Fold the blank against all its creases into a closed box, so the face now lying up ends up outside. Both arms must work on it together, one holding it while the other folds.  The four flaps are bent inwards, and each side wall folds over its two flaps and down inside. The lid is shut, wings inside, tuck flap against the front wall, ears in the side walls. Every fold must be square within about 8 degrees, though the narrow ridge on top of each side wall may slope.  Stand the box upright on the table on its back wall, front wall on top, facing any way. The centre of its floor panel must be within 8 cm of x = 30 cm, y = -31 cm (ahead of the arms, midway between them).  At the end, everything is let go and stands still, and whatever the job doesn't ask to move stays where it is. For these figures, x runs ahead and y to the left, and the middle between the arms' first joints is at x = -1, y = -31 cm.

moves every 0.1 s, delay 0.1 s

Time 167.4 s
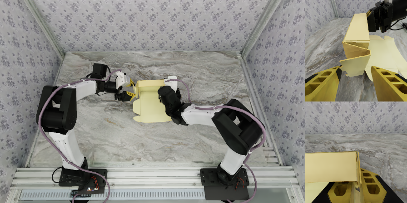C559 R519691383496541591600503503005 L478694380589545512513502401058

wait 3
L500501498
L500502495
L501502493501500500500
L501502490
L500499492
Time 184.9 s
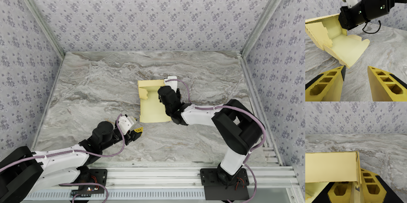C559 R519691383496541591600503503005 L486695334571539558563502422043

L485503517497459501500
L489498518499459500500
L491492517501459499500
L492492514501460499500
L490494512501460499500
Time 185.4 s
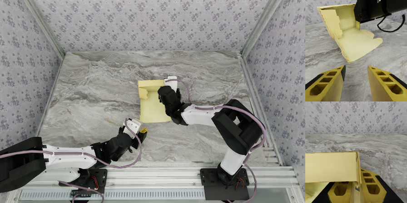C559 R519691383496541591600503503005 L487698334545545577586501449043

L486496511501468500500
L485499509502469501500
L485500506502469503500
L490500504502475503500
L488498504503482503500
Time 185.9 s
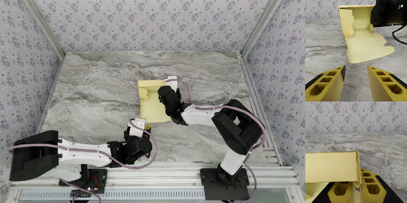C559 R519691383496541591600503503005 L488697335519547586598498479043

L482499505504488504500
L486499505504491504500
L491498505504493504500
L492497505504494503500
L495497505503496503500
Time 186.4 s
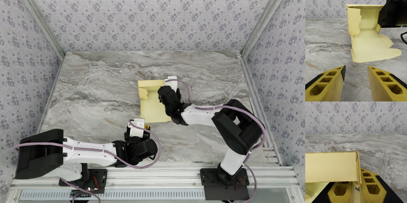C559 R519691383496541591600503503005 L486698335511547587599499488043

L497496504503497502500
L499497503
hold
hold
hold
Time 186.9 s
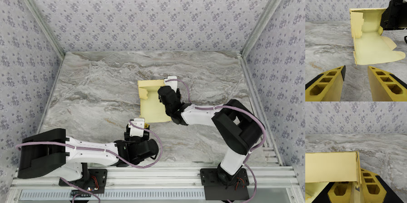C559 R519691383496541591600503503005 L485697336507544589600502492043

hold
L501496514497498502500
L502491528495495505500
L502488539494493507500
L503496526493497506500
L502501524491499508500
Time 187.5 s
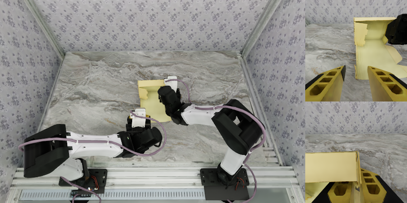C559 R519691383496541591600503503005 L485692344499544590600502501043

L502501526489499509500
L503497534489497509500
L503499525491498507500
L501512516492501506487
L498523510492503505487
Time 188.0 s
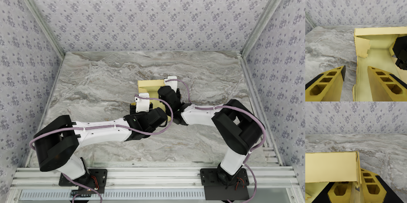C559 R519691383496541591600503503005 L486687358487548587599509510040

L498526511493504504493
L500522511495504501500
L504516508496504499500
L505516504497504498500
L504517502497504498500
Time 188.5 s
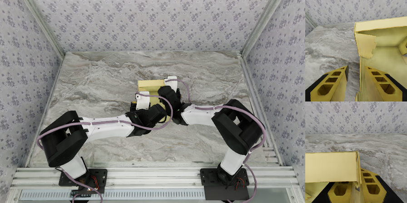C559 R519691383496541591600503503005 L484692362483551584598516510031

L503518502497504497500
L501520501497503497500
L501521501497503498500
L502520501497503498500
L502516500498503498500
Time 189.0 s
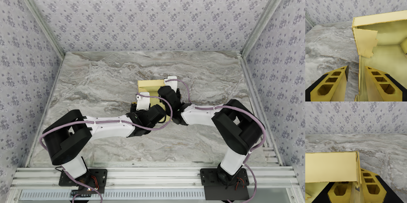C559 R519691383496541591600503503005 L484695362483551584598516509031

L502513500498503497500
L502511500498503497500
L502510500497503498500
L501510499497503498500
L501511499497503498470
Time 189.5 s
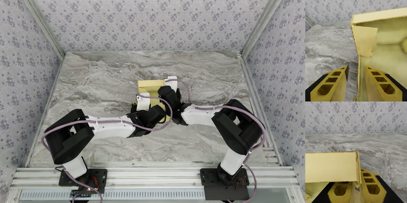C559 R519691383496541591600503503005 L484697363484551584598515509031

L501509499497503498470
L502505500498502499488
L501503500
L501502500
hold
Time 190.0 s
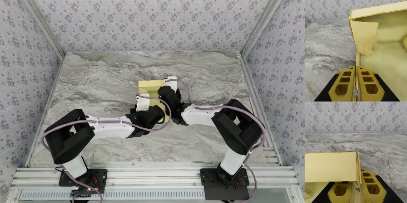C559 R519691383496542591600502503005 L484699362486553584599515507002

L500502500500500499536
L500501500500500499536
L499501500500500500524
hold
L500498500
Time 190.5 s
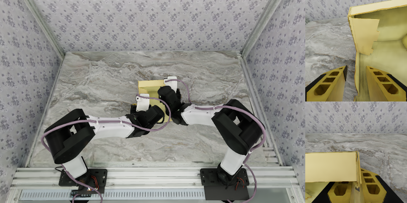C559 R519691383496542591600502503005 L484700362487554583599514506036

L500498500
L500498500
L500498500
L499498500
L499498500
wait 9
L500499500501500500470
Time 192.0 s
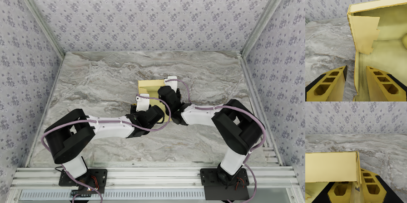C559 R519691383496541591600503503005 L484700362487554583599514506037

L500499500501500500470
L500499500500500500485
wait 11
L502500499
L503500498500502500500
L504500498500503500500
L504500498500504500500
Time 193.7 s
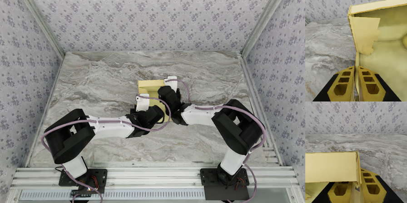C559 R519691383496541591600503503005 L484700363487554583599514506004

L504500498500503499500
L504499498500503499500
L505498499500503498500
L505498498500502498500
L505498498500502498532
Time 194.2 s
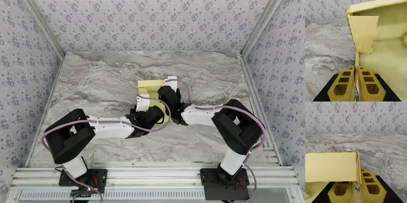C559 R519691383496541591600503503005 L484700362487554583599516505004

L504498499500502498532
L503499499500502498518
L503499500
L503500500
L502500500
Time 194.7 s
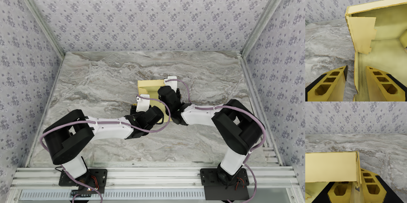C559 R519691383496541591600503503005 L485699362489553584599515503035

hold
hold
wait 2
L499490501498502499500
L498480501496505499500
L495479505489507498500
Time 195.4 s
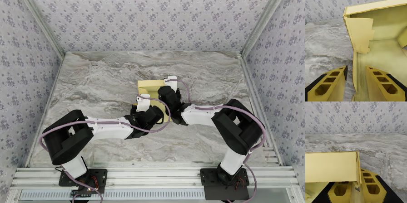C559 R519691383496541591600503503005 L486698362492554584599513501035

L492485508482508499500
L490494511476508500500
L493499508473509500500
L494501504472511499500
L494501502471511499500
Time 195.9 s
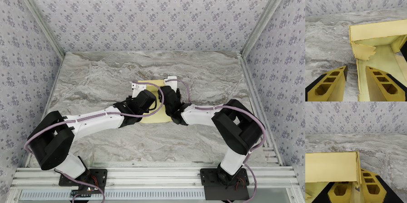C559 R519691383496541591600503503005 L484691367502568573600506492035

L496503498478509500500
L498506494484507501500
L499512490488505503500
L498511492491503503500
L498507497494501502500
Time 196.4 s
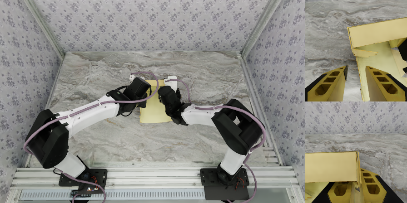C559 R519691383496541591600503503005 L483690367510580559599501483035

L498505499496500502500
L498504501497500502500
L498504502
L498505502
L499504501
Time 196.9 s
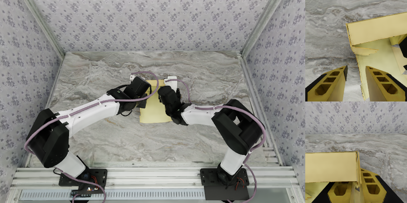C559 R519691383496541591600503503005 L483690367509582556598501482035

hold
hold
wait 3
L500502504500494499500
L500505508500489499500
L499508511500484499500
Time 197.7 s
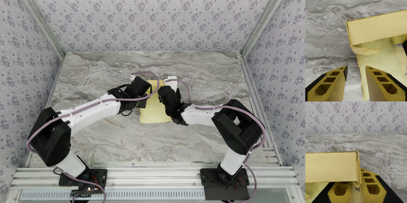C559 R519691383496541591600503503005 L483691367508583555599502483035

L496509512501480500500
L494507513501484501500
L492503514502489502500
L492502515502493502500
L490501517502494502500
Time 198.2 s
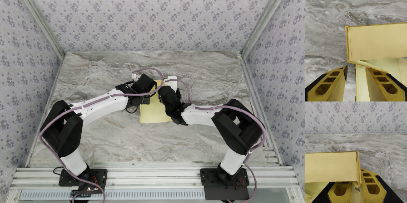C559 R519691383496541591600503503005 L484694372502584554600500496035

L490502517502495502500
L492502515502496502500
L494502513502497502500
L496501512502498502500
L496501512502499502500
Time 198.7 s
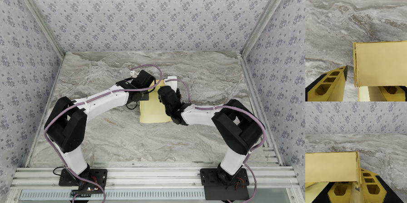C559 R519691383496541591600503503005 L483696377500584554600500500035

L496501512
L497501512
L498500509
L499499507
L499499505
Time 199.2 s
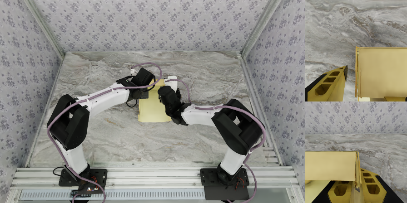C559 R519691383496541591600503503005 L482696380499584554600502500035

L499499505
L499499505
L499499505
L499498505
L500498504
L500498504
L500498503
L500498503
L500498503
L500498503
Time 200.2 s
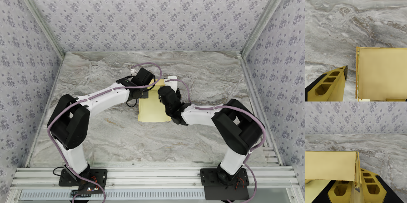C559 R519691383496541591600503503005 L482696380498584554600502500035

L500498502
L500498502
L500498502
L500498501
hold
L500498501506499500500
L500498501511499500500
L501499500515500500500
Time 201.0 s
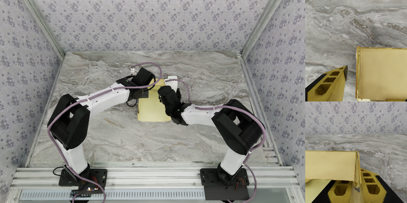C559 R519691383496541591600504502005 L482696381498583556600502500035

L501497498517500500500
L502492496512501499479
L505486495508502498479
L504485495505503498488
L502489492502503499500
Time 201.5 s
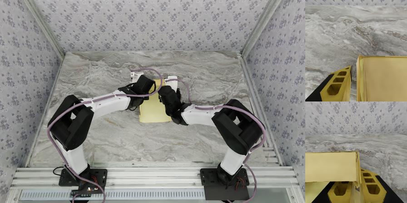C559 R519691383496541591600504503005 L481698384495573568600503504015

L502492491500503500485
L502492490500503499485
R502501500 L501493491
R503501500 L502494493
R504501500 L503494496
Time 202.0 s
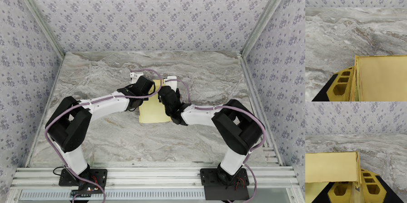C559 R518691383494541591600505504005 L481697383496572569600503503005

R505502500 L504495498
R504502500 L504496498
R504502500 L504497498
R503503499 L504497498
R503503499 L504498498
R504504499 L505498498
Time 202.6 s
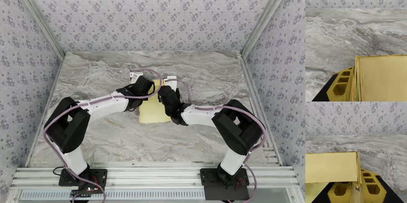C559 R517690383494540591600506504005 L480696382495572570600504503005

R504504499 L505499499
R504504499499501497495 L505499499
R504504499499501497495 L505499499
R502502500500501499525 L504499500
R501500500500500500525 L504499500
R501496490500500500519 L502500500
R501490480 L494507504499498502496
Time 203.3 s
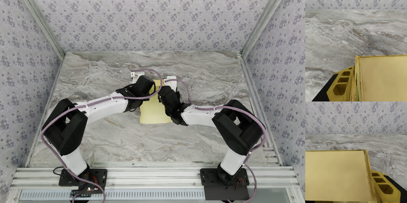C559 R517691382494541591600504505028 L483693381500571570600500499005

R502484472 L492511505498497503496
R503479466502502503500 L493511505499497503496
R508485472503496504500 L494511504499498503496
R512496478503490504500 L493511504499498503496
R514506482502484504500 L494510503499498503496
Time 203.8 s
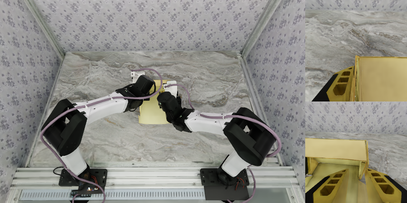C559 R518688372492542590600501509029 L484694381501571570600500499005

R509505486503479505500 L495506503500498502496
R504498489505476507500 L497501502
R499492489507473508500 L498499502
R496490488508472509500 L498498502
R495490486508471508500 L498498501
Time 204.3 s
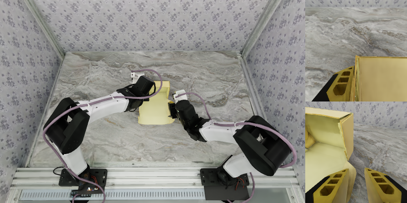C559 R528698365475548584596499529029 L483696381499572569600501500005

R494486489508469509539 L498498502
R493481493508468510539 L499498502
R492477495509466510521 L499498502
R491477493509464510500 L499498502
R490480489508463509500 L500498503
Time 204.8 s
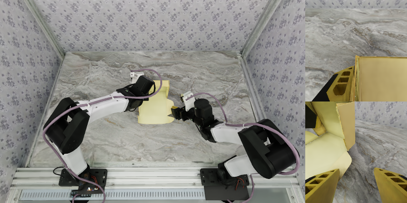C559 R533700363450547573584503555068 L482696382498572570600502501005

R491482488508462509500 L500498503
R491485487507461508500 L501497503
R492486489506461507500 L501498502500502500496
R493486488505462507500 L501499502
R495488485504462507500 L501499502
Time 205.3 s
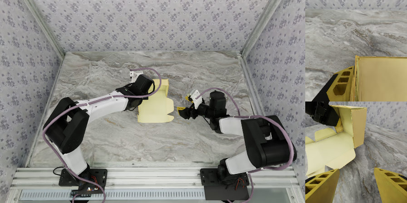C559 R536698363427541555562505578068 L481695383497571570600502502005

R494492484502471506500 L502499501
R496495482501473506500 L502499501
R498497481500474507500 L503499501
R501496485499476507500 L503499501
R503495486499476507500 L503499501
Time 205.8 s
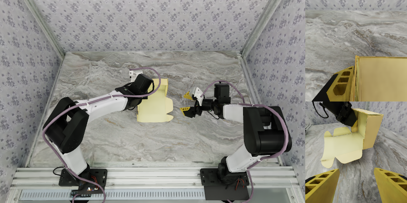C559 R537696362412538529532501595068 L480695383497571570600502502005

R503495482498475507500 L503499501
R503495481497477508500 L503499501500503500496
R501495479495485509500 L503500500
R498494477494491509500 L503501499
R497491481494496509500 L503502499
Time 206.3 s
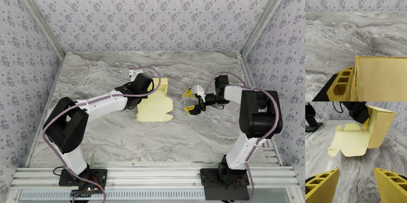C559 R539697362408539508507498600068 L480694384497571571600503501005

R497490489495498509500 L503502498
R497490494495499509500 L502502498
R498490496495500509500 L502502498
R498491498496501508500 L502502498
R499493500497501506500 L501502498
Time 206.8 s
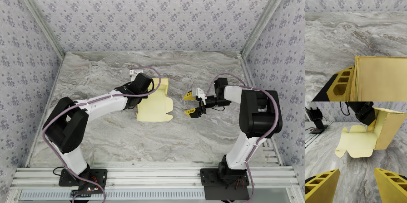C559 R539697358407536504504501600068 L481694384498571571600503500005

R499495500498501504500 L500502499
R499497500 L500502499
hold
L499501499
L499501499
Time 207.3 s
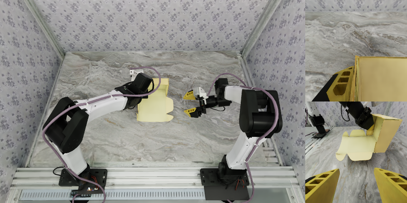C559 R538695358405531504505502600068 L481694384499571571600502499005

L499502499
hold
L499501499
hold
L499501499
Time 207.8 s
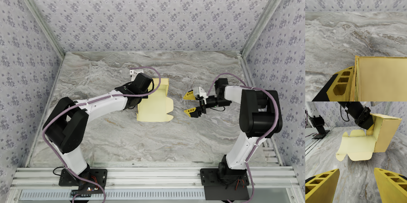C559 R538695358405531504505504600068 L481694384499571571600502499005

L499501499
L499501499
L499501499
L499501499
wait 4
R491510493501495501500
R480519486502490503500
R481519486502490503500
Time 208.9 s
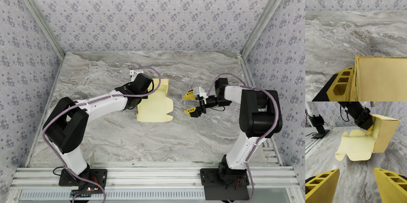C559 R538695358405531504505503600068 L481694384499571570600502499005

R480528488501492503500
R484532492502495503500
R488526495501497503500
R488515497501498503500
R488503499501499503500
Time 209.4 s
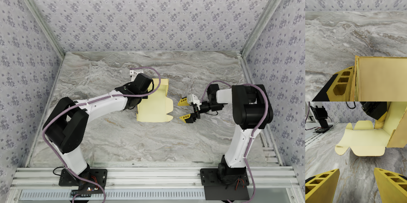C559 R533706355405531496497502600068 L481694384499571570600502499005

R483499499500499503500
R479498498499499503500
R477496498500499503500
R477494500
R483485502502500502500
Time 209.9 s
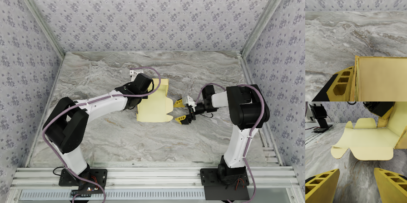C559 R527709354405531495496503600068 L481694384499571570600502499005

R489477503503500502500
R493471503503500502500
R494471501503499501500
R492474499
R489476498
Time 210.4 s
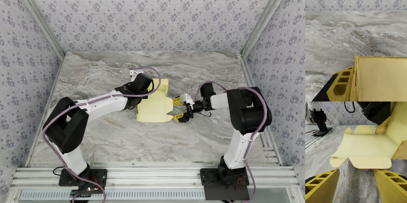C559 R525704355404529496497502600068 L481694384499571570600502499005

R487479499
R487483500
R488486501
R488488502
R491489503504500500500
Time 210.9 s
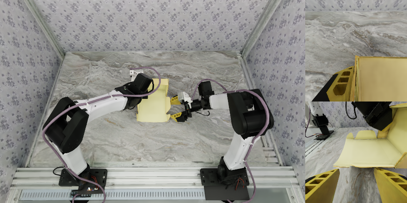C559 R521700354404529494495505600068 L481694384499571570600502499005

R493490503504500500500
R496491502504500500500
R496492501504500500500
R496492500504500500500
R496492500504500500500
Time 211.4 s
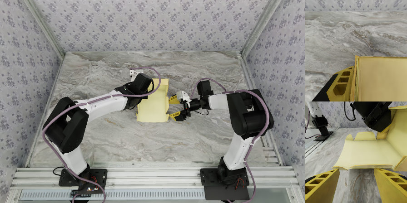C559 R520699355404529495496505600068 L481694384499571570600502499005

R497494499504500500500
R498498499
R500501499
hold
hold
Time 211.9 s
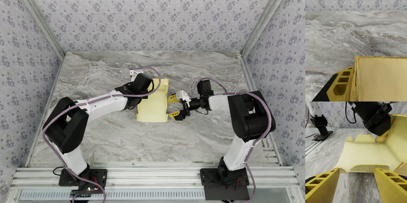C559 R519697355404529496496501600068 L481694384499571570600502499005

hold
R511500499499500500478
R522500498499501500478
R518498492499508499488
R512494488500516499500
